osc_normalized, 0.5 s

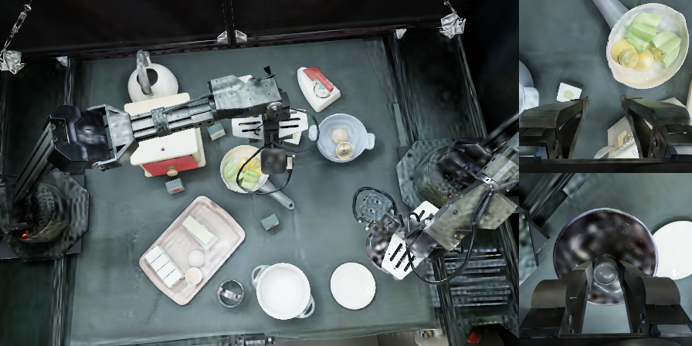R -146 -314 100, 1 -3 -100, -72 69 -3, 25. L 117 -67 97, -1 1 -100, -1 100 1, 36. Camera -191 -25 909, 27 -2 -96, -9 -100 -1

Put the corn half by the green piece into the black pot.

[0.000, 0.000, 0.000, 0.000, 0.000, 0.000, 1.00, -0.125, 0.096, -0.046, 0.013, -0.003, 0.388, -0.08]
